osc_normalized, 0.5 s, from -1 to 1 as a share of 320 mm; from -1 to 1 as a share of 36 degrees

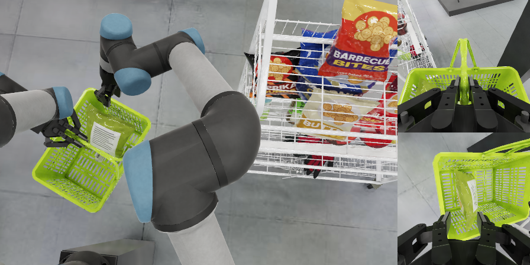R 505 282 769, -33 18 -93, -81 45 38, 41. L 365 351 780, -31 -67 -67, -91 42 0, 12. Camera 164 -11 1911, 22 2 -97, 10 -99 0

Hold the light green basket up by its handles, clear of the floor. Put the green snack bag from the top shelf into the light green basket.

[0.131, -0.041, 0.166, 0.000, 0.000, 0.000, 0.03, 0.000, 0.000, 0.000, 0.000, 0.000, 0.000, 1.00]
